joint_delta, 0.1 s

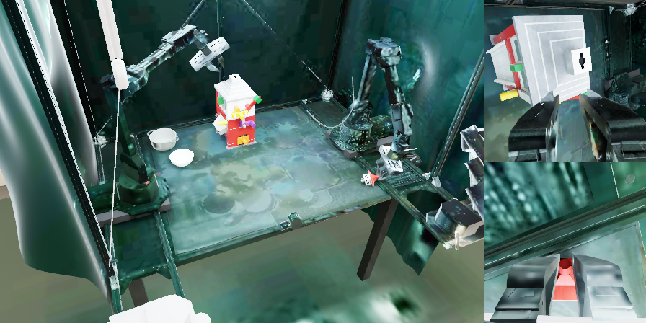R joints 84 2 46 -11 46 -63, -254 -411 35, 7 11 -99, -91 42 -2, 9. L joints 31 -3 -11 -2 66 -60, 222 68 366, 27 -55 -79, -9 -83 54, 20. Camera -1021 484 936, 73 -30 -62, -38 -93 0

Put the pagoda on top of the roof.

R501469488508544490491 L500500500500500500501
